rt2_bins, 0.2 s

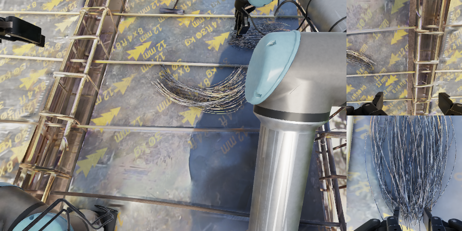R 790 -129 55, -4 1 -100, -99 -16 4, 40. L 370 366 423, 46 2 -89, 1 100 3, 87. Camera 79 1 767, 41 10 -91, 13 -99 -6

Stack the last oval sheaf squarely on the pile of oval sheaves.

0 128 128 128 128 129 128 98 128 128 128 128 128 128 1
